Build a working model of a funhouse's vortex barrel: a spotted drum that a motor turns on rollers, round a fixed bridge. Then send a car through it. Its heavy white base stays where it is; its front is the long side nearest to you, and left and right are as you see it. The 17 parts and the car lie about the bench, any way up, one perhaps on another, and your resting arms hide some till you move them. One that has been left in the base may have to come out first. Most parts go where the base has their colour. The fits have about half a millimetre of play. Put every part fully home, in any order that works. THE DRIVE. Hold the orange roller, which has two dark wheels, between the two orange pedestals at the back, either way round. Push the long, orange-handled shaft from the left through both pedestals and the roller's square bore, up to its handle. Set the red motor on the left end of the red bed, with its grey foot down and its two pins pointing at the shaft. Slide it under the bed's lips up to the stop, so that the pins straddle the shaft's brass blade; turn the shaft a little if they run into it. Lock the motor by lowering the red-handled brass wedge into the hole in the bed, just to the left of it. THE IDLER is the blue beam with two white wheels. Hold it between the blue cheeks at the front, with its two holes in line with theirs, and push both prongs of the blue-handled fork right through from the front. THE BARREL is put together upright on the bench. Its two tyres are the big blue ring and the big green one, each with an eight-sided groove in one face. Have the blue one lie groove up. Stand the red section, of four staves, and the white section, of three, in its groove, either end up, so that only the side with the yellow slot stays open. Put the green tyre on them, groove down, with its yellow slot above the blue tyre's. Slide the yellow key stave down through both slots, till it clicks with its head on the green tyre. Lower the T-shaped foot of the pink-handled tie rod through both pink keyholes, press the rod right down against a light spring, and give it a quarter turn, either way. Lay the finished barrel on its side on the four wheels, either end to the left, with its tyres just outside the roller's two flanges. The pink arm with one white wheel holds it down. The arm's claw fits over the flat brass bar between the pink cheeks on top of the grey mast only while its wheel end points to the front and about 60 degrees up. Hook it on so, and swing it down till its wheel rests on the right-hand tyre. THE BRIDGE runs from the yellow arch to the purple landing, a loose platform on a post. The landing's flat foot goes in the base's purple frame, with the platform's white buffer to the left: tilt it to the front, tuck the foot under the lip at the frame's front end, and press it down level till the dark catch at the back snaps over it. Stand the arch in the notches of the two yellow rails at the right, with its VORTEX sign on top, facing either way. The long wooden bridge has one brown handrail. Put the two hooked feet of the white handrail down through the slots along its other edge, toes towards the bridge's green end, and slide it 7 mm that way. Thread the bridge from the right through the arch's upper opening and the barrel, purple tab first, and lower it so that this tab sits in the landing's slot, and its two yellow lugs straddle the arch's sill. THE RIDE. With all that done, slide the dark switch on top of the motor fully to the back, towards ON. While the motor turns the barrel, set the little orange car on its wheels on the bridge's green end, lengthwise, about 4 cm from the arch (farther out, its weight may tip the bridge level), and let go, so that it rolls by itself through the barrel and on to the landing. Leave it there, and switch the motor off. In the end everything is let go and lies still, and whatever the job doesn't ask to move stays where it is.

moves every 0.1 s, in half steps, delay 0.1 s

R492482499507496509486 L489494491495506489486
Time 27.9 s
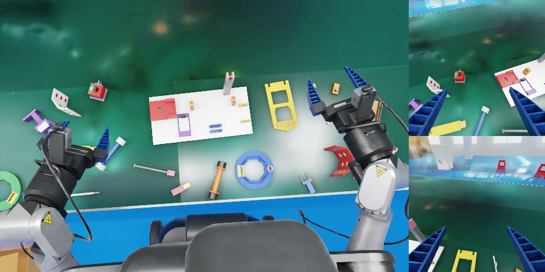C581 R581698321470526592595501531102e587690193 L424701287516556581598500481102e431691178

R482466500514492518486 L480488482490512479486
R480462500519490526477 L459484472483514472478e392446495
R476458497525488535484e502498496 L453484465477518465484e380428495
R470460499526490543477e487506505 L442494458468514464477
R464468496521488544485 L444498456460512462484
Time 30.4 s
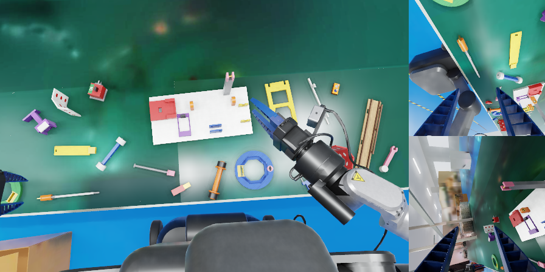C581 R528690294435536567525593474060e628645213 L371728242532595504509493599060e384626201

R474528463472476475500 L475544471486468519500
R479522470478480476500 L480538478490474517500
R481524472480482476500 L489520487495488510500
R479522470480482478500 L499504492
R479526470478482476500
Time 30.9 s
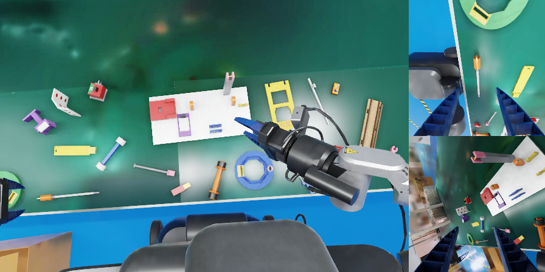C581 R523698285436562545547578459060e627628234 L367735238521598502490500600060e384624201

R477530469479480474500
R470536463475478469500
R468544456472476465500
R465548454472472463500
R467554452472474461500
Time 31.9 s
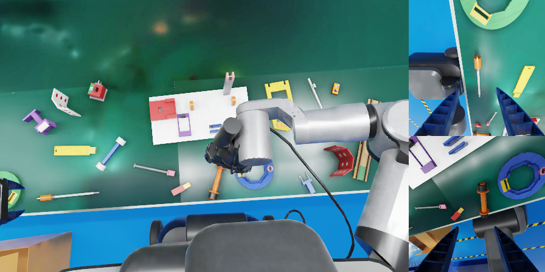C581 R511729259491597479594502467060e584639272 L367735238520598501491500600060e384624201

R483554472484488476500
R491530487491494487500
R494510495
hold
hold
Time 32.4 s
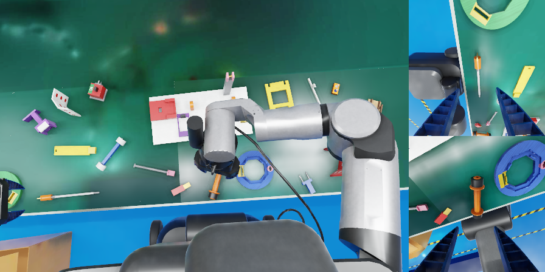C581 R509735255502596472596490472060e572647273 L367735238520598501491501600060e384624201

hold
R508526505503500510492
R513552509506498519492
R529576509506500523488
R527588509507502529492
R526588503504504523500
R521580496502502516500
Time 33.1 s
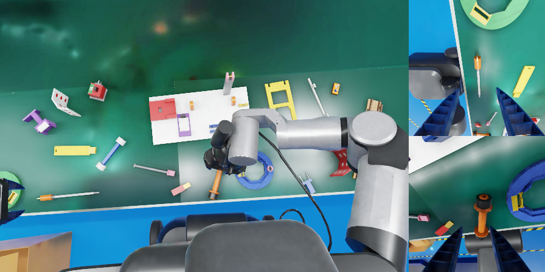C581 R511751259482596479596512474045e583653268 L367735238520598501491501600060e384624201

R508560497501502510500
R505544494
R496526496
R493516493
R496508496500500500483
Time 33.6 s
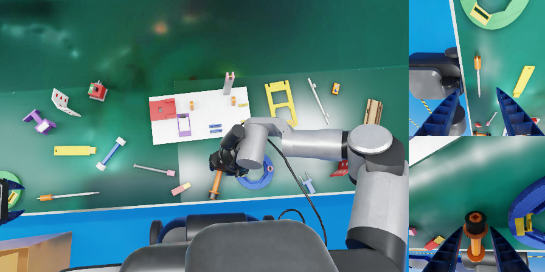C581 R513764258476595480595518473045e586661263 L367735238520598501491501600060e384624201

R498502498500500500483
R498500498500500502463
R498500498500500502471
R498500498500500500484
R500500498500500500484
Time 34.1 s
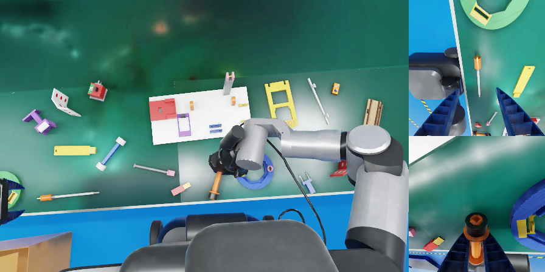C581 R512764258476595480595518474017e585661263 L367735238520598501491501600060e384625200

R500500498500500500484
hold
L502528498502500500492
L504556498502498500492
L512580499502498498488
L512590505504500498492
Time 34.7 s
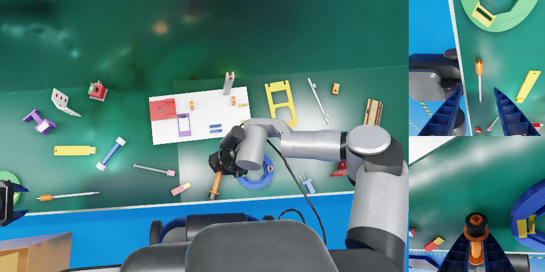C581 R512764258476595480595518474017e585662263 L367745237520598502490500600049e385633200

L514588505
L513582507504498498500
L511560509
L512542505
L505526507
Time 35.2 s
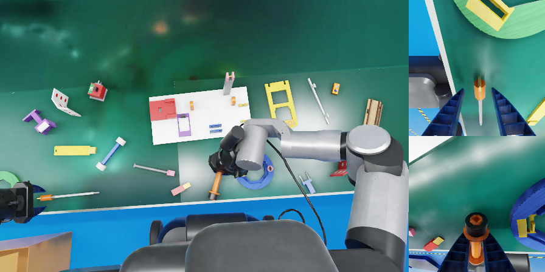C581 R512764257476595480595518474017e585662263 L369762237521598504490498599045e387649200

L506518505
L504508502500500500483
L504502502500500500483
L502500502500500500463
L502500502500500500471
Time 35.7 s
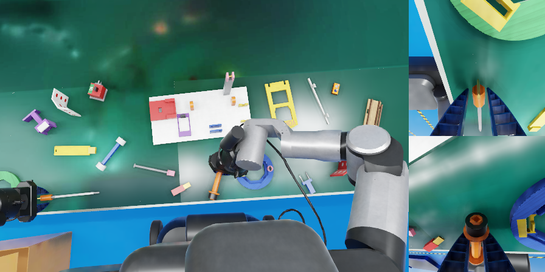C581 R512764257476595480595518474017e585662263 L370765238520598504489498599018e388652201

L500500502500500500484
L500500502500502500483
L500500502500502500483
hold
hold
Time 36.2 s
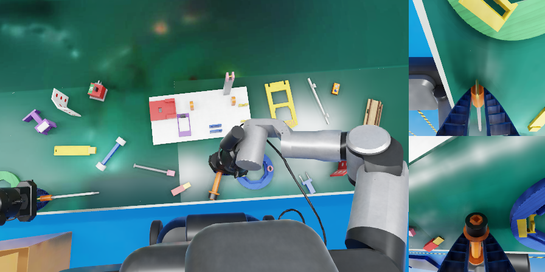C581 R512764257476595480595518474017e586661263 L370765238520598504490498599018e388650200

hold
R500486504 L504488502502500498490
R499472506502502502490 L504474502
R499450530508514505490 L507462511514500499490
R501438548511522507490 L514456520526500501490
R500434572517532514490 L526460523536498502490
R499436590520542518490 L533464530546496501490
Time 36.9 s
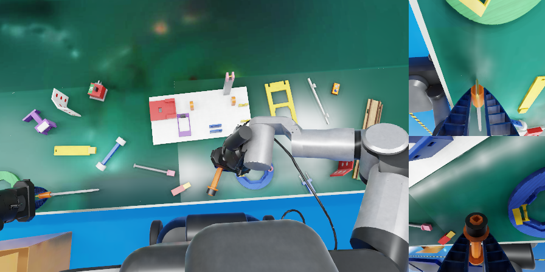C581 R512752265468594491588526461017e593657261 L373756243520595523491479597018e387644191

R502446599520550518490 L543470533552494503490
R501456601522552520490 L544476537556488506490
R503466601524552521490 L550476543555482508490
R504472597522554520490 L549474549555476510490
R502482597520554520490 L556472558549470513490
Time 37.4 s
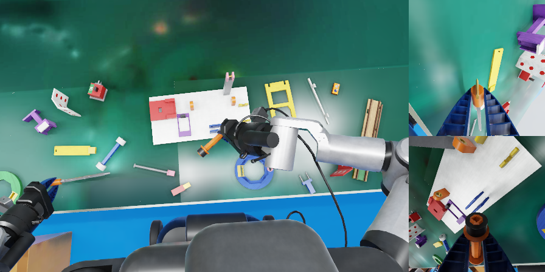C581 R513742293457585530555551433017e603659253 L386750255509573568487434574018e396649170

R500490597520552520490 L560472563545464515490
R497504588520548520490 L562474563531466511490
R499516582518546518490 L554480558517466508490
R500532560511536513490 L558482556507472507490
R499540544507528511490 L563488555504474502490
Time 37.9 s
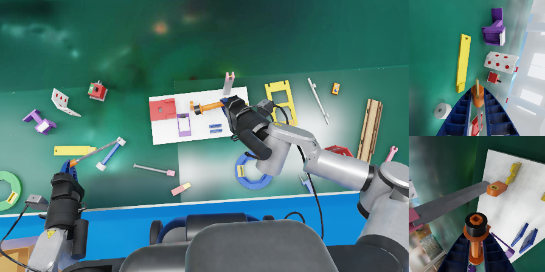C581 R513742314463572559519568429017e599673244 L397745268479556580478417551018e410666160

R499540524505516507490 L561488555496476500490
R497538508500506504490 L559488554490476497490
R500522502 L564488561483482492490
R500504504 L568490563477484488490
R496498502 L567486567471490485490
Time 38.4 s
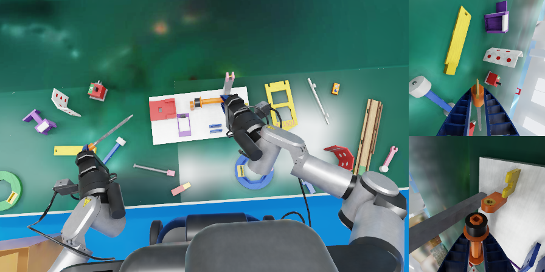C581 R514750319467569564509570430017e593680239 L411744280462565566466424555018e410677177

R496498502 L569488570468496481490
R496498502 L563486569468504479490
R498498504 L558488564466510476490
R498498504 L550490560465518472490
L550492560467522470490
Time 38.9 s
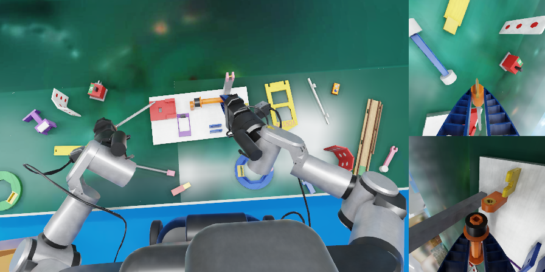C581 R514750319467569564509570429017e593680239 L428744294479589540457455578018e411683208

L543494555469528471490e512478598
L545496553469534469490
L541498547473534469490
L540500544477534469490
L531502533482526476490
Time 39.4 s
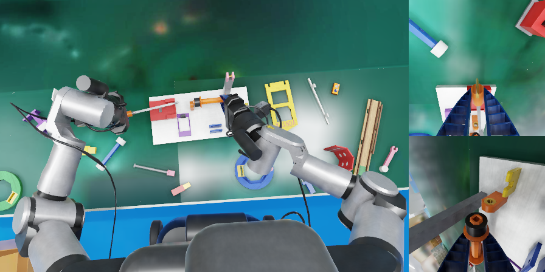C581 R513750319467569564508570429017e593680239 L440745306517598510480493598018e415676234

L527500529486522480490
L517500514493512489490
L507498507
hold
hold
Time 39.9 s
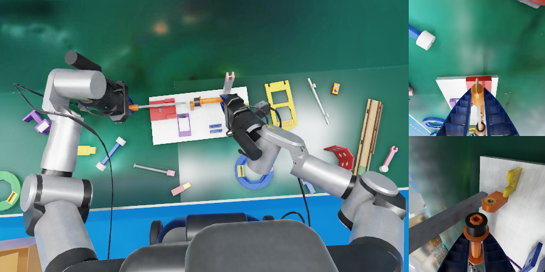C581 R513750319466569565508570429017e593680239 L443745310525597503489500599018e420672244

hold
R500502500 L502504500
R500504500 L502508500
R500506502500500498490 L502508498
R500508502 L502508500
R498508500 L502510500
R500508498 L500508500
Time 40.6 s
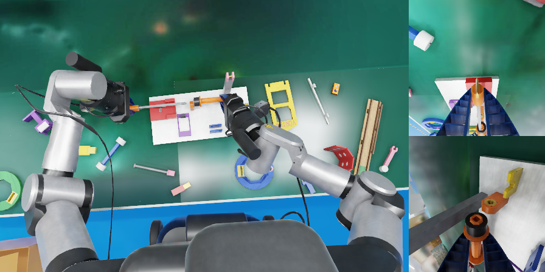C581 R513751320467569565509570430017e592681239 L444747310526597503489500599018e421672244

R500510498 L500508500
R502512498 L500510502
R500512496 L502508500
R500512496 L500508502
R500512496 L500508502
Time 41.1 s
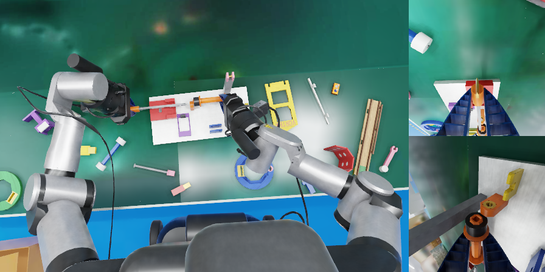C581 R513752320467568565509571430017e591681239 L444749310526597503489500599018e421673244

R502512496 L500508500
R503512494 L502508502
R503514492 L500508502500498498490
R503516492 L502506502
R503518492 L502506502
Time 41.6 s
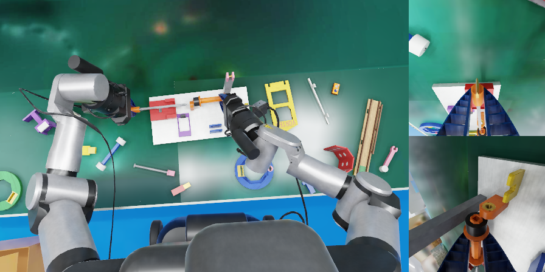C581 R513753321467568565509571430017e590682239 L443752310526597503489500599018e422673244

R503520490 L502508502
R503520490 L500508502
R503518490 L502506502
R501516490 L502506502
R501512494 L502506502
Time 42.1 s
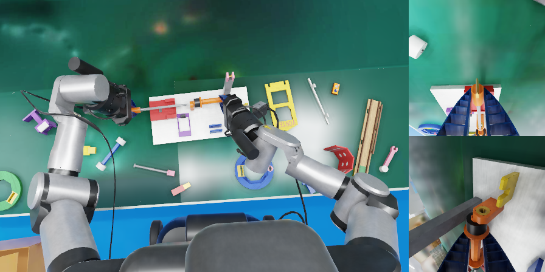C581 R513756320467568565509571430017e589683238 L444754310527596503488500599018e423674244

R501508494 L500508502
R501506492 L502508502
R501506492 L502508502
R501506494 L502506502
R501506494 L500508502
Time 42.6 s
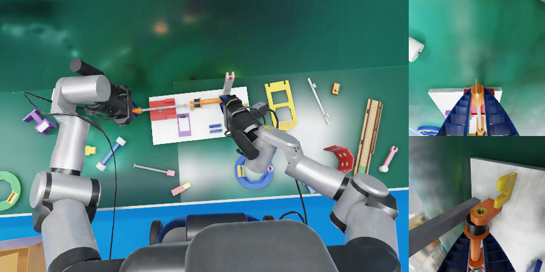C581 R513756320467568565509571430017e589683238 L444756310527596503488500599018e424674245

R501504494 L500508502
R501504494
R500504496
R500504496 L502498504
R500504496
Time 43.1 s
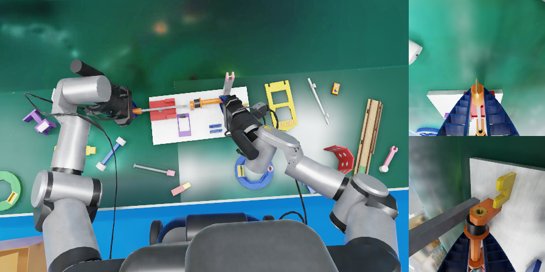C581 R513757320467568565509571430017e589683238 L444757310527596503488500599018e425674245

R500504496
R500504496
R500502496
hold
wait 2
R500502496501504490490 L502498500
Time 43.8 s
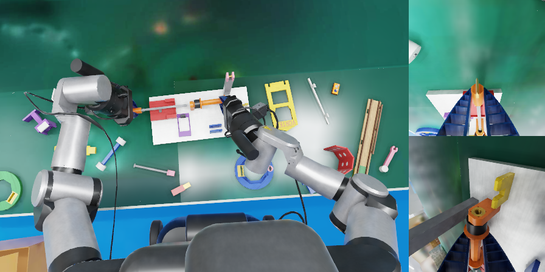C581 R513757320467569565509571430017e588683238 L444757310527596503488500599018e425674245

R502502496502510480490 L504498500
R500500498501508488490 L508498501
L510500499
L508500499
L508500499
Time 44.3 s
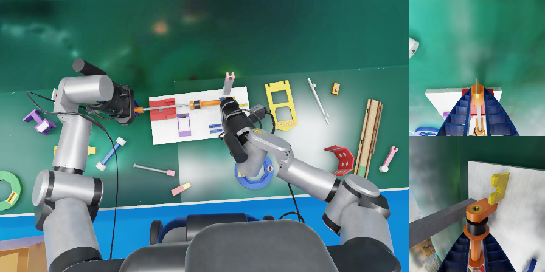C581 R513758319476571566512570430017e585685237 L445757311526596504488500599018e425674245

L508500499
L510500499
L510500499
L512500501
L510500501
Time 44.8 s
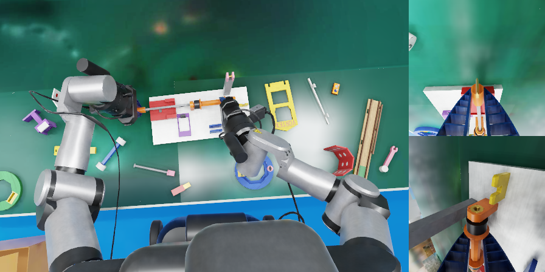C581 R513757319476571567512570430017e585685237 L448757311526596503488500599018e426674245

L510498501
L510500499
L512500499
L510500499
L510500501
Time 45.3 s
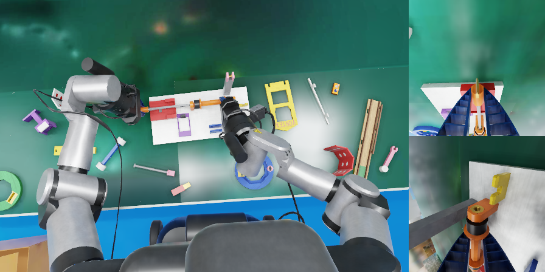C581 R514757319476571567512570430017e585685237 L450757311526596503488500599018e427675246

L510498501
L512498501
L510500501
L512500501
L510498503
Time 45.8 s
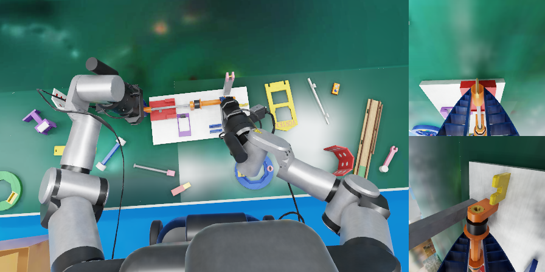C581 R514757319476571567512570430017e585685237 L453757311526596503488500599018e428675246

L510498503
L510498501
L512500501
L510500501
L508500501
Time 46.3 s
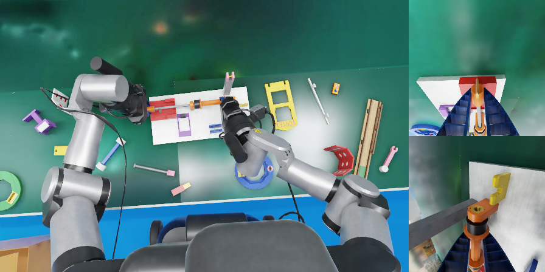C581 R514757319476571567512570430017e585685237 L455757311527596503488500599018e429675246

L508500503
L512498503
L512498501
L510500501
L510500503
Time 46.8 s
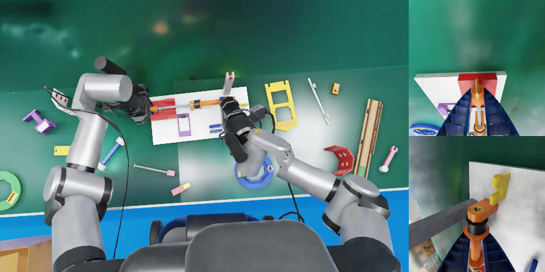C581 R514757319476571567512570430017e585685237 L458757312526596503488500599018e431675247

L510500503
L510498501
L510498501
L510500501
L510500503
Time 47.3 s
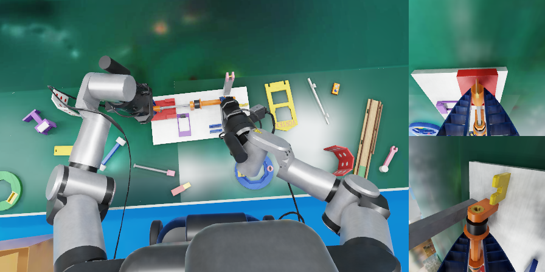C581 R514757319476571567512570430017e585685237 L460757312526596503488500599018e432676247

L510498503
L510498501
L510500501
L512500503
L512500503
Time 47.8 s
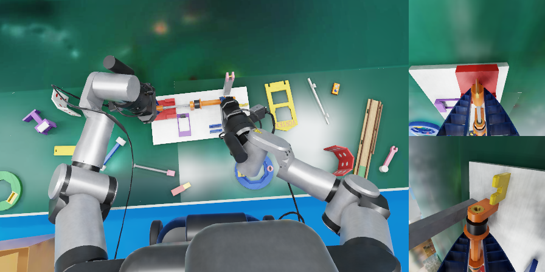C581 R514757319476571567512570430017e585685237 L463757312526596503489500599018e433676248

L510498501
L510498501
L510500503
L510500503
L508500503
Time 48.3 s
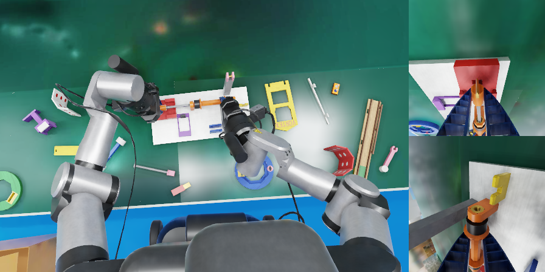C581 R514757319476571567512570430017e585685237 L465757313526596503489500599018e434676248

L508498501
L510498501
L510500503
L510500503
L510498503
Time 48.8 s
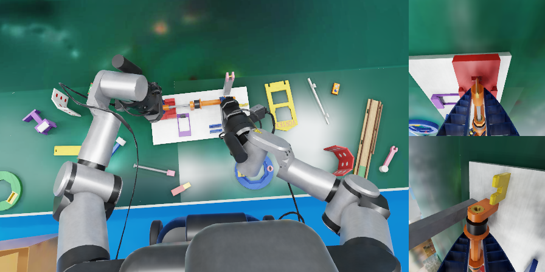C581 R514757319476571567512570430017e585685237 L467757313526596503489500599018e436676249

L510498503
L512500503
L512500503
L510498503
L508498501
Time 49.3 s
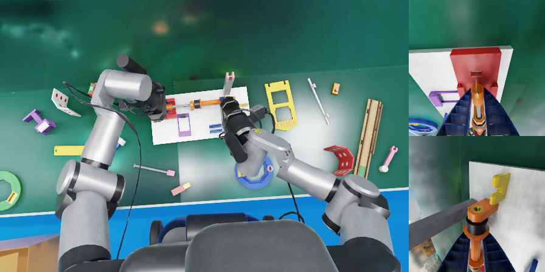C581 R514757319476571567512570430017e585685237 L470757313526596503489500599018e437676249

L510498501
L512500503
L512500503
L510498503
L510498503
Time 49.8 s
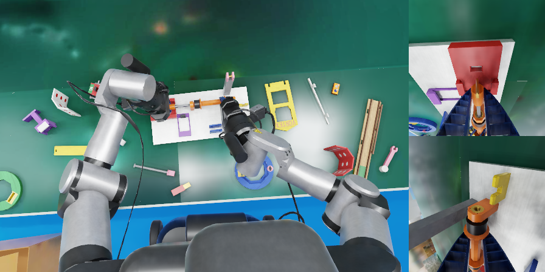C581 R514757319476571567512570430017e585685237 L472757313526596503489500599018e439676250

L510500503
L510500503
L510498503
L508498503
L508500503
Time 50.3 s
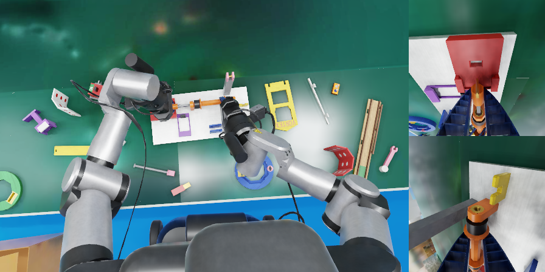C581 R514757319476571567512570430017e585685237 L475757314526596503489500599018e440676250

L510500503
L512498503
L510498503
L510498503
L510500503
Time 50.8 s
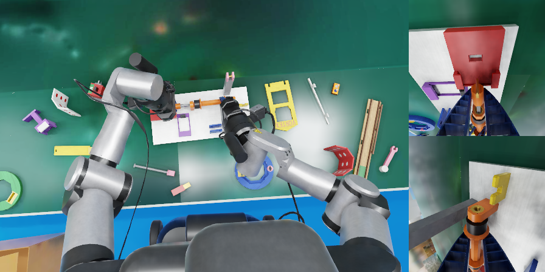C581 R514757319476571567512570430017e585685237 L477757314526596503489500599018e441675251

L510500503
L510498503
L510498503
L510498503
L510500503
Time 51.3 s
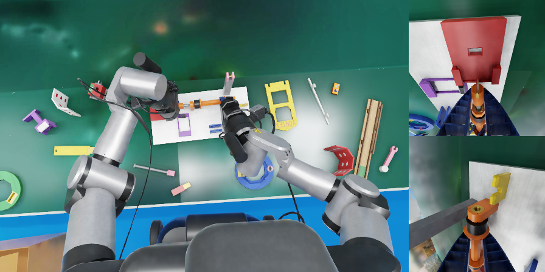C581 R513757319476571567512570430017e585685237 L479757314526596503489500599018e443675251

L508500503
L508498503
L510498503e497492508
L508498503e495492508
L500500502
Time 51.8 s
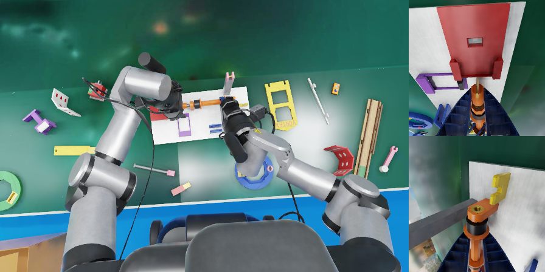C581 R513757319476571567512570430017e585685237 L482757315527596503489500599018e444674252

L502500502
hold
hold
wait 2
R500500500500498500514 L502500502500500498508
R500500500500498502508
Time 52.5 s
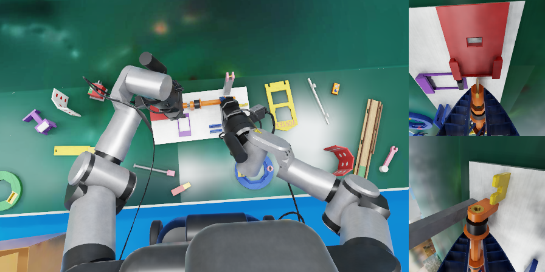C581 R513757319476571566512570430019e585685237 L482757315527596503489500599018e444674253

R502500502500500500505 L504500500
R508500505 L508498501
R506500503 L510500501
R504500502 L514500501
R504500502 L514498501
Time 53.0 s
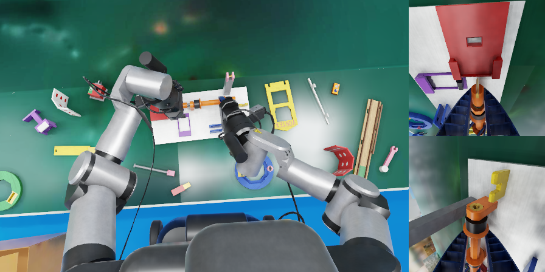C581 R513757319475571566512570430025e585685237 L483757315526596503488500599018e444674253

R504500502 L514498501
R504500502 L516498502
R504500502 L516498502
L516496502
L508498501
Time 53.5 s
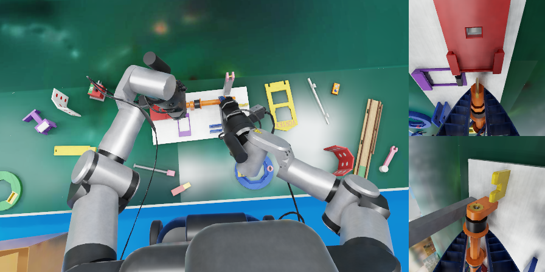C581 R513757319475571566512570430025e585685237 L485757315527596503488500599018e446673253

L506498501e495492506
L504498500e493492505
L504498500
L504498500
L504498500
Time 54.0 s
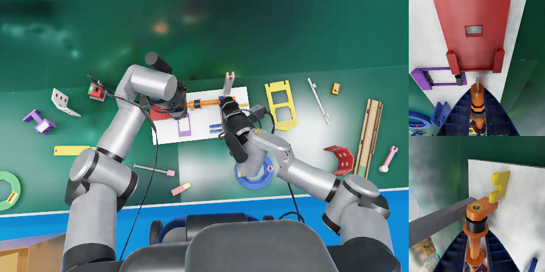C581 R513757319475571566512570430025e585685237 L485757315526596503489500599018e445673254

L504496500
L504496500
L504498500
L504498500
L504498500
R500498500500500500514 L504498500500500500522
R500498500500500500514 L504498500500500500522
R500500500502500500508 L500500498500500500513
L496502496
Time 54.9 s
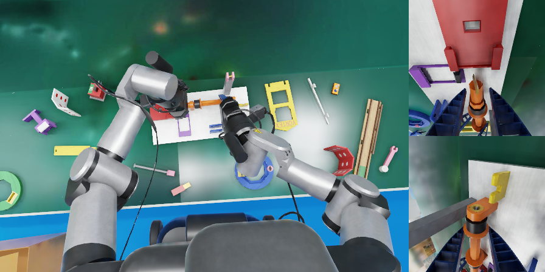C581 R513757320476570567512571430038e586685237 L487756316527596504489499599039e445672254

R501496492 L492496495
R501490486 L486488497
R507478475 L482472496
R512470467 L478460496
R512470467 L478460496
